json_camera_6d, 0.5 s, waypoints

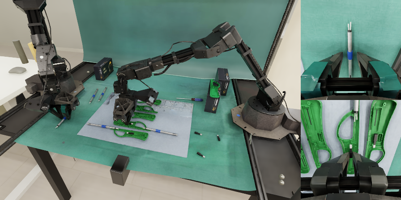R -90 84 703, 2 82 57, -24 56 -80, 5. L -366 71 750, 0 82 57, -98 -10 14, 27. Camera 493, -1 -82 -57
{"right": {"position": [-0.090, 0.084, 0.703], "rotation": [0.971, 0.124, -0.204, -0.238, 0.556, -0.796], "gripper": 0.005}, "left": {"position": [-0.366, 0.071, 0.750], "rotation": [-0.173, 0.562, -0.809, -0.985, -0.095, 0.144], "gripper": 0.027}}

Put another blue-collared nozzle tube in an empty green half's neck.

{"right": {"position": [-0.090, 0.085, 0.702], "rotation": [0.971, 0.123, -0.205, -0.238, 0.554, -0.798], "gripper": 0.026}, "left": {"position": [-0.365, 0.071, 0.750], "rotation": [-0.173, 0.564, -0.808, -0.985, -0.090, 0.148], "gripper": 0.000}}
